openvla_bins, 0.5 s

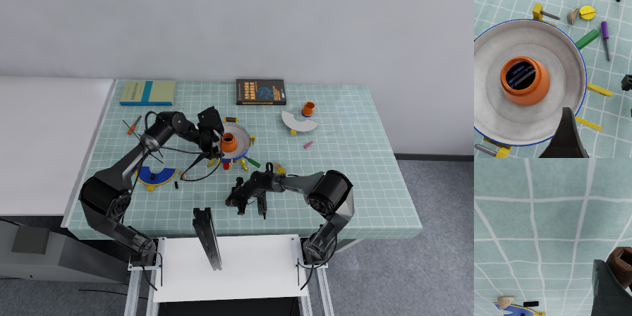R -22 170 976, -52 46 72, 4 85 -52, 19. L -66 -39 877, 52 29 81, 28 83 -48, 58. Camera 968, 2 -52 -85

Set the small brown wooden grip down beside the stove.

126 134 138 128 128 128 0 128 128 128 128 128 128 148
